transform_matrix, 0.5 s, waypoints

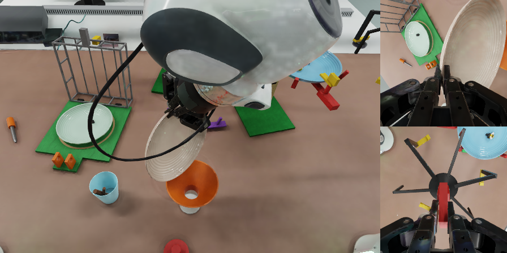R 397 -559 582, 0 0 -100, 94 34 0, 11. L 221 26 356, 41 41 -82, -59 -57 -57, 3. Camera -134 6 728, 65 -4 -76, -2 -100 3
right matrix: -0.343 0.940 -0.003 0.397 0.940 0.342 -0.003 -0.559 -0.002 -0.004 -1.000 0.582; gripper: 0.011
left matrix: 0.702 -0.585 0.406 0.221 -0.712 -0.572 0.407 0.026 -0.006 -0.575 -0.818 0.356; gripper: 0.003

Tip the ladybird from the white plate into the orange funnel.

right matrix: -0.343 0.939 -0.003 0.397 0.939 0.343 -0.003 -0.559 -0.002 -0.003 -1.000 0.582; gripper: 0.000
left matrix: 0.684 -0.612 0.397 0.214 -0.729 -0.550 0.408 0.016 -0.031 -0.568 -0.822 0.347; gripper: 0.000
